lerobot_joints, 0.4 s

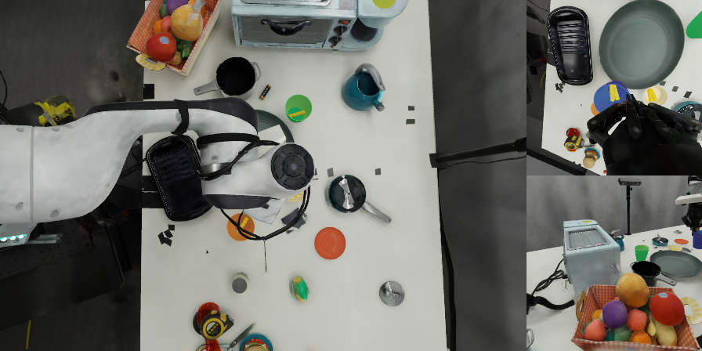R joints -6 42 -8 -83 4 117 72, 662 -153 158, -15 1 -99, 99 6 -15, 3. Camera 657 -183 938, 3 7 -100, 95 -32 0
{"j1.pos": -6.4, "j2.pos": 42.0, "j3.pos": -8.0, "j4.pos": -83.4, "j5.pos": 4.2, "j6.pos": 117.3, "j7.pos": 72.2, "grip.pos": 3}

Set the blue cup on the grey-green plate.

{"j1.pos": -2.0, "j2.pos": 41.9, "j3.pos": -7.5, "j4.pos": -87.4, "j5.pos": 3.6, "j6.pos": 122.0, "j7.pos": 78.4, "grip.pos": 0}
